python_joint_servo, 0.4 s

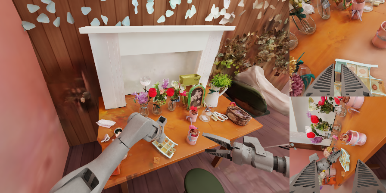R joints -69 -40 31 -85 85 -77 31, 434 -299 142, 58 75 -31, -8 -33 -94, 119. L joints 29 5 39 -99 -27 76 17, 567 -86 35, 53 -28 -80, -59 -80 -10, 19. Base. Camera 50 24 681, 84 0 -54, 0 -100 0
right.servo_j([-1.208, -0.705, 0.550, -1.478, 1.476, -1.352, 0.537])
right.gripper.move(0.119)
left.servo_j([0.501, 0.081, 0.682, -1.734, -0.463, 1.329, 0.299])
left.gripper.move(0.019)
base.move(0.000, 0.000, 0.000)

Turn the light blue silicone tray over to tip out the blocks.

left.servo_j([0.475, 0.095, 0.704, -1.684, -0.495, 1.282, 0.318])
left.gripper.move(0.018)
